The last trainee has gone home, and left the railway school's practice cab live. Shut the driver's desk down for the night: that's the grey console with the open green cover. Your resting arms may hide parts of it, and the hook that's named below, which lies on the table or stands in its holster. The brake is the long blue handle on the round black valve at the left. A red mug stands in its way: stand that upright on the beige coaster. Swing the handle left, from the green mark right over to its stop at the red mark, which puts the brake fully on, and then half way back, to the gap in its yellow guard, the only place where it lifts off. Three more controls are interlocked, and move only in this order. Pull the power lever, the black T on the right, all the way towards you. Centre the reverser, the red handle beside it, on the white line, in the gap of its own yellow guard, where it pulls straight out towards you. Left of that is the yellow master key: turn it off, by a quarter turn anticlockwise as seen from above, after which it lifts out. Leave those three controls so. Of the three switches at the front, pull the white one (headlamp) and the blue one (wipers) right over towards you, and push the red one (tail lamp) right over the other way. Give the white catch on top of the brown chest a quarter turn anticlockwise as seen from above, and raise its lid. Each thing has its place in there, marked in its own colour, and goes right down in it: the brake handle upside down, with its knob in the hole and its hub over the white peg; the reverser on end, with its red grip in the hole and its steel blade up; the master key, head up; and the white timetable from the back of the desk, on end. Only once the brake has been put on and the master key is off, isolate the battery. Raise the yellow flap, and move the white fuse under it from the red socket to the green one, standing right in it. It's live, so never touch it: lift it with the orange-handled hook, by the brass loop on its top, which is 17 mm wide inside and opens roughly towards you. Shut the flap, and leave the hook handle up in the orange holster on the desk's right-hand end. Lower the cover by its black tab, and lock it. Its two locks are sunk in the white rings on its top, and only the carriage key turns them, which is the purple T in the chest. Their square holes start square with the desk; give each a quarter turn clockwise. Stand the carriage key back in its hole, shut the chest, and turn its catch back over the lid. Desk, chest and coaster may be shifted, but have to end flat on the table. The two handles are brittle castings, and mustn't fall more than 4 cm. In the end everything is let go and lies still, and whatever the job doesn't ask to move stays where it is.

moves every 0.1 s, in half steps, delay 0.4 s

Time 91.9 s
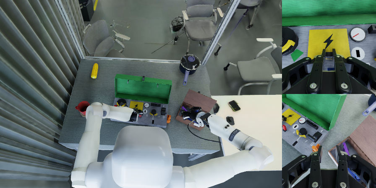C562 R571756359472577557589500545034e616681279 L490798379510580559401500517018e442706333

Re500500500 L505484526e502498500
Re500500500 L505490516e496506500
L505486526502500500504
L505486526
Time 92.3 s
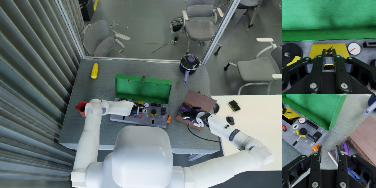C562 R571756359472577557589500545034e616681279 L491790386510580559401500517018e443699335

L503492512502500500490
L502496504500500500514
L502496504500500500512
L502496504500500500509
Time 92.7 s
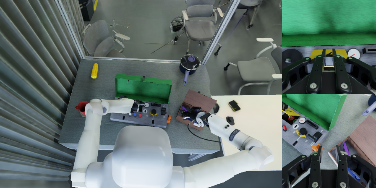C562 R571756359472577557589500545034e616681279 L492787391510580560401500517018e443699335

hold
hold
hold
L497480484
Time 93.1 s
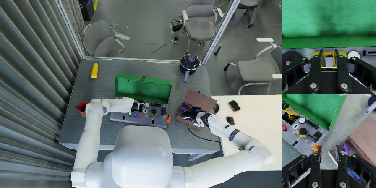C562 R571756359472577557589500545034e616681279 L492787392510579560401500516028e444699335

L494460466
L492470462500506498486
L490488464498512500486
L484512457496518502491
L483524453496524500500
